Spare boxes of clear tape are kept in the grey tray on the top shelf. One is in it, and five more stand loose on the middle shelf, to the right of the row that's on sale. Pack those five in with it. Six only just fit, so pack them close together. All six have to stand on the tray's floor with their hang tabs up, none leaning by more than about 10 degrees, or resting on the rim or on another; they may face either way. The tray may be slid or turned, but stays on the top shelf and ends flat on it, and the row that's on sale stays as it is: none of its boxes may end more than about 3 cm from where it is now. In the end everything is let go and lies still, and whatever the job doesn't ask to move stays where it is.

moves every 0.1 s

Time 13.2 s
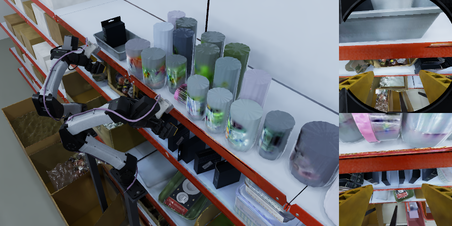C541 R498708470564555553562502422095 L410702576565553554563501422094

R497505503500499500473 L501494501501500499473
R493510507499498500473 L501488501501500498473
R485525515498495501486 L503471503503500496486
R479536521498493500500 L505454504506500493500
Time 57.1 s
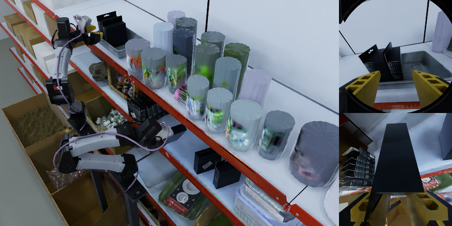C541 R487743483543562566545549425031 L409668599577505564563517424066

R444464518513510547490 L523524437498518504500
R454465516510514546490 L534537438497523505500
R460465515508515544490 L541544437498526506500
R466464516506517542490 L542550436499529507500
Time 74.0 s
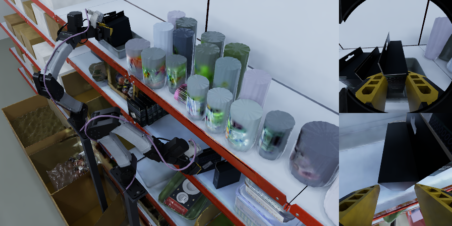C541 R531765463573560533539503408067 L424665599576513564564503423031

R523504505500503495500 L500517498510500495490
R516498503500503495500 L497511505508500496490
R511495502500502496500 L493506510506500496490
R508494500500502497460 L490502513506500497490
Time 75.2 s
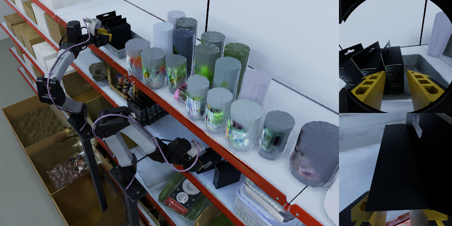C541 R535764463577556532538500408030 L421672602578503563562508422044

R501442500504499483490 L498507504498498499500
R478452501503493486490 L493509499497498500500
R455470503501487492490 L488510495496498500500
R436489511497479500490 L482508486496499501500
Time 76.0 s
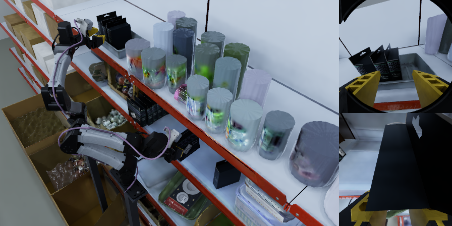C541 R508747470568547556567490426030 L413668591579501562561516422067

R418491558493450508490 L524527438500524514500
R415488554493448507490 L530536430502530517500
R414488545493449506490 L532542426504534518500
R418485535495451502490 L528548427505537519500
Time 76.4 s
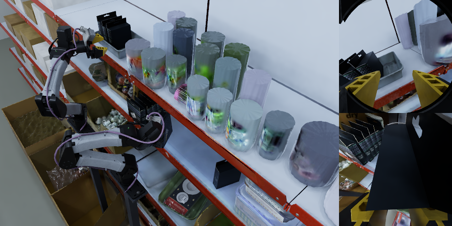C541 R485744488529556577595489472030 L422673569593509536531533411067

R421481529498451499490 L525549428506539520500
R430474526505453494490 L519550434506540520500
R437468526512455491490 L515550437506540520500
R446462526520458488490 L509551443506539520500
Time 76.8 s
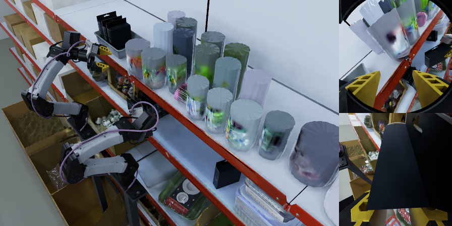C541 R465739496493555583597483519030 L429683547597523493483546413067

R453456526525461486490 L506551445507539521500
R463453523529467485490 L499549448509537520500
R468454519529471486490 L495547450510536519500
R476462513525478489490 L490543458510530517500
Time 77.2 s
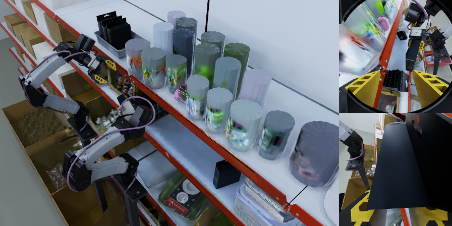C541 R455729503473538588584464541030 L431693531582539457442550436067

R480471508519483493490 L488538465509526515500
R486482503513488496490 L487530476507518513500
R489489501508491498490 L488525483504513512500
R491493499505493499490 L489519490502506510500
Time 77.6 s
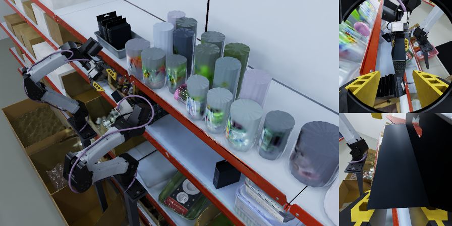C541 R452724505467530589578455544030 L430699523569548445428552454067

R492496499504495500490 L490516494500503509500
R493496499503496501490 L491513496499501508500
R493497499503496501490 L491512496498500508500
R493497499502496501490 L491512496497500509500
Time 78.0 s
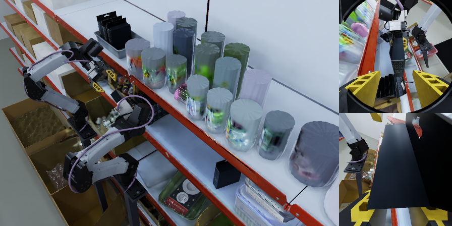C541 R452723506467530590577453544030 L429700523568549445427552456067

R493497498502496501490 L491512496497500509500
R493498498502496502490 L492512496497500509500
R493498498502496502490 L492512496497500508500
R493497498502496501490 L492511496497500508500
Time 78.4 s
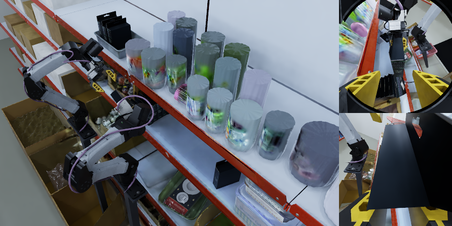C541 R452723506466529590577453544030 L429700523568549445427552456067

R493498498502496501490 L492511496497500508500
R493498498502496501490 L492511496497500508500
R493498498502496501490 L492511496497500508500
R493498498502496501490 L492511496497500508500
R493498498502496501490 L493511497498500508500
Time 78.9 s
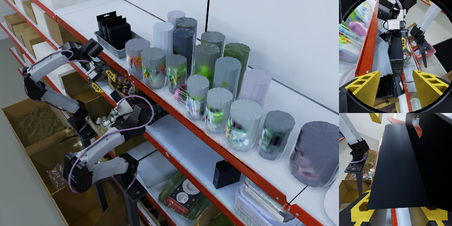C541 R452723505466529589576453545030 L428700523567550445426550456067

R494498499501497501490 L495509497498500506500
R496498499 L497507498499500504500
R498499500 L498505499499500503500
L498505499499500503500
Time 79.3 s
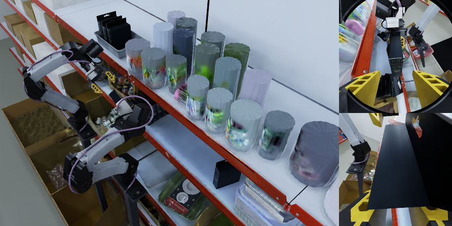C541 R451723505464528589576453546031 L427701522565552445424548456067

L498505499499500503500
L499504499
L499504500
L499504499
L499504500
L500503500
L500503500
L500503500
L500503500
L499503499
L499503499
L499503500
L499503500
L503505497
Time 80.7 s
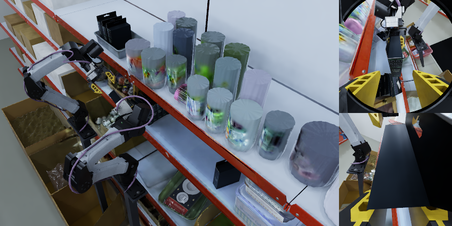C541 R451723505463528589576454546031 L427702522565552444424547456067

R499500500 L507508495
L513512491
L519514490
L522513490499497501500
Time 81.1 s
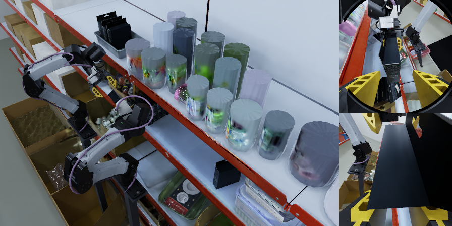C541 R450723505463528588575454547031 L429705518561554441421546460067

L525510491498495500500
L523508495498494499500
L520506496498494498500
L515503500499495498500
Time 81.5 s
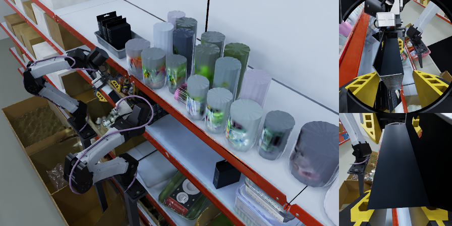C541 R450723505463528589576454546031 L434708514561554442421545458067

L510501501499496498500
L508500502499496499460
L505501501499497499460
L504503501499498500460
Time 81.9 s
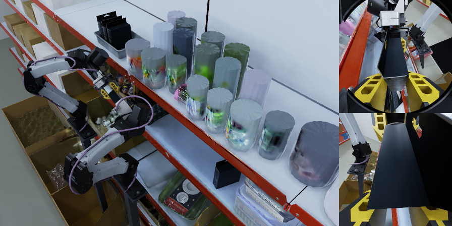C541 R450722505463528589575453546031 L435708515563553443422546457032

L504503501499498500467
L504503501499498500470
L504503501499498500470
L504503501499499500470
L504503501
L504503501
L503502500
L503502500
L503502500
L503502500
L503502500
L503502500
L503502500
L503502500
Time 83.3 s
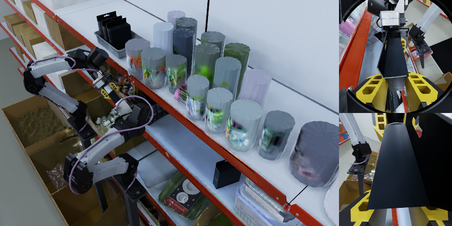C541 R450723505463528589576454546031 L435708515563553443422546457030

L503502500
L503501500
L502500500
L502500500
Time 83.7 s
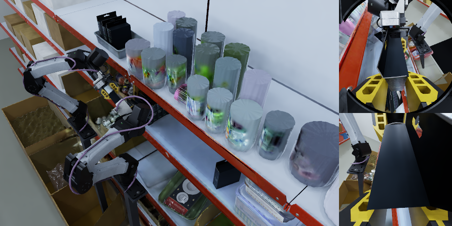C541 R450723505463528589576453546031 L436708515563552443423546456030

L502500500
L502500500
L502500500
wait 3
R500498500
R500498500501499500538
R500498500501499500538 L501499500
R499497500501499500531
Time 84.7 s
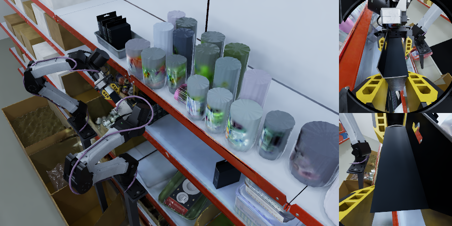C541 R450723505464528589576454546066 L436710515563553443422543454030

R498498500 L500496500
R498498500 L499495500501501497490
L498494499502501497490
L498494499502501497490
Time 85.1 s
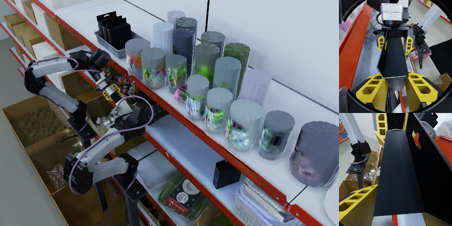C541 R450723505464528589576453546067 L437710515562554443422542454030

R502499495499499500500 L495485503502502494490
R504499490 L492477506502503491490
R504499485498498500500 L490465505502504488490
R500502481498496501500 L488455501501505486490
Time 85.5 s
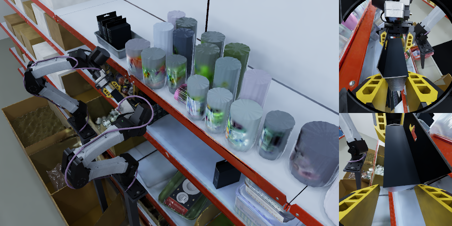C541 R455722503468530590577452543067 L437707518566552445425545452030

R496502481498494502500 L486440493499504485490
R495501481499495503500 L485431490497501486490
R504501483497502507500 L482416488492497485490
R514501484495509510500 L480408487488493485490
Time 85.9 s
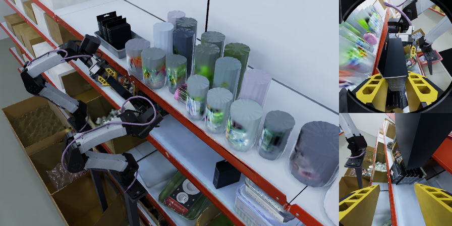C541 R460722499473534590579454541067 L435686516573539444433553448030

R528506483492519515500 L482405493483489486490
R537511483490526519500 L485403501479486485490
R545516478489533521500 L491401512475482484490
R550520474489537522500 L498401517472482483490
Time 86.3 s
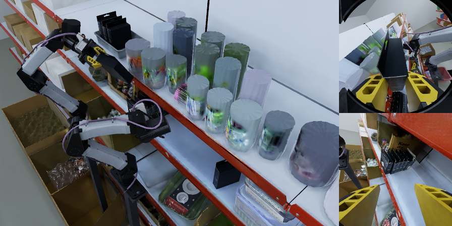C541 R475725493497540592594469517067 L430657515584516448447548430030

R557524466492540522500 L503402525471480482490
R560527461496542521500 L504403531470479480490
R560532453500542518500 L503411548473473479490
R557536449504542515500 L501418563476466479490
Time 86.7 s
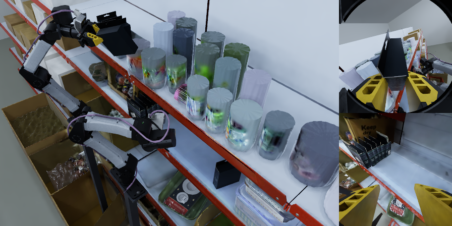C541 R495733479531546583595486472067 L434633524594492466470530410030

R556533444504539512500 L495435577482459482490
R556529442503537509500 L489448580487457484490
R559523440501535508500 L481467584491455489490
R560521439500535508500 L475478583494454493490
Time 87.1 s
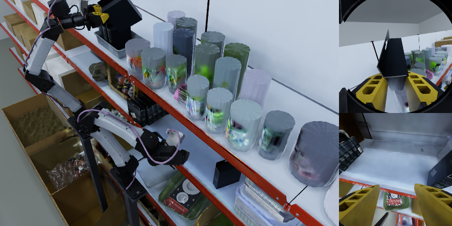C541 R513742460557549566577497436067 L435621551597480513517515403030

R560517439500534507500 L474492580494457499490
R559512438499534505500 L474504576492460504490
R553506444499531502500 L481524569488467511490
R549498449499528500500 L487538562484473515490
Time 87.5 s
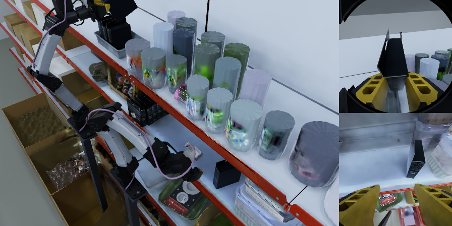C541 R529748443570555546553503415067 L431624576585489552552507415030

R537494462499521498500 L495553547481482520490
R527494472500515498500 L498561535479488522490
R515496483500509498500 L497558521481492520490
R508498489500506499500 L492546507485495517490
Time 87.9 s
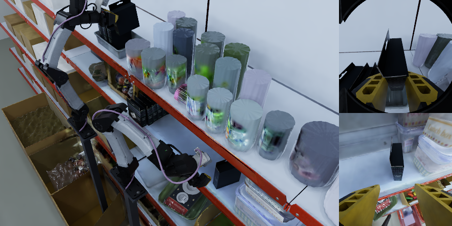C541 R537747436577554535540502409067 L435645590578523559561498421030

R504498493500503499500 L488522498494496510490
R503499495 L488506496499497505490
R502499496 L489495497503498502490
R502500497 L490491497505498501490
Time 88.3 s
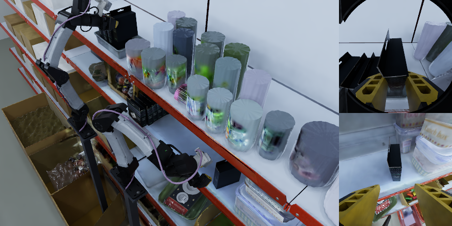C541 R537746435578553534539502408067 L434651590575533558562496422031

R502500497 L491489497506498500490
R502500497 L492488497506499500490
R501500497 L492488497506499500490
R501500497 L492488497506499500490
R501500498 L492488497506499500490
R501500498 L492488497506499500490
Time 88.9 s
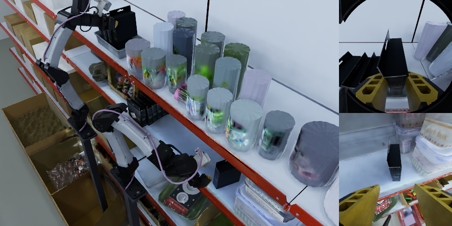C541 R537746435578553534539502408067 L434651590575532558563496422031

R501500498 L493489497506499500490
R501500498 L495493498505499501490
R501500498 L496496499503499501490
R501500498 L496497499
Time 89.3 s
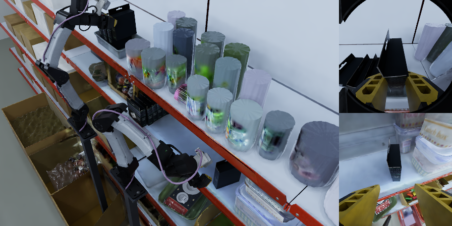C541 R537746435578553534538502408067 L433649590574531559563498422031

R501500498 L497497498
L498498499
L497498499
L497498499
L498498499
L497498499
L497498499
L497498499
L498498499
L498498499
L498498499
R505505502 L497500502504500499490
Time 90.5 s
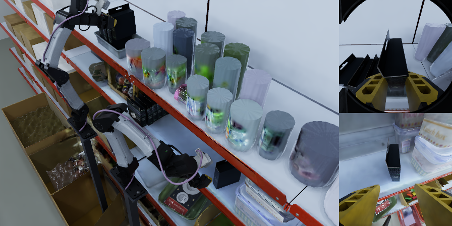C541 R538747435578553533538502408067 L433649590574530560563499422031

R510511504 L497503505506500497490
R519522509 L497507508508500496490
R525531515500499500500 L500506509511501494490
R528537520 L502505508513502493490
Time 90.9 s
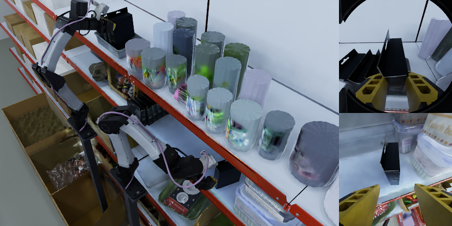C541 R544753437577554534540501408067 L430656592572529562565500424031

R527539520 L503505507514502492490
R526532516 L503507502514502493490
R526525513 L503509499515502493490
R522517509500502498500 L503513498513502494490
